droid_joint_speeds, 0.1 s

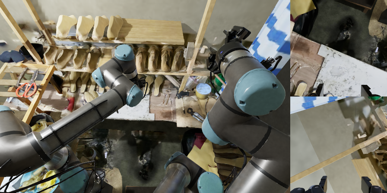R joints 54 -136 100 -121 -61 -75, 372 -252 689, 93 -8 -35, -28 47 -84, 59. L joints 47 -93 100 -102 -90 -64, 448 62 284, 7 -5 -100, -34 94 -7, 65. Camera -91 -33 1047, 56 4 -83, 4 -100 -1

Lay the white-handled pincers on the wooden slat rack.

[0.00, 0.00, 0.00, 0.00, 0.00, 0.00, 0.32, -0.29, 0.12, 0.01, 0.00, 0.04, -0.37, 0.26]
